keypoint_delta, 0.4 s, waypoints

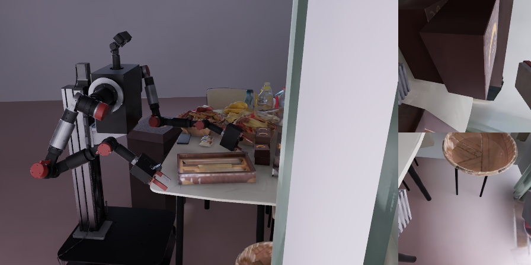R -145 745 1397, 78 62 -8, -8 -3 -100, 70. L 282 783 1915, 84 33 -43, 30 -94 -14, 70. Camera 870, 0 34 94, 100 0 0

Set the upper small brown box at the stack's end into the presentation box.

L505520501499487498507490495
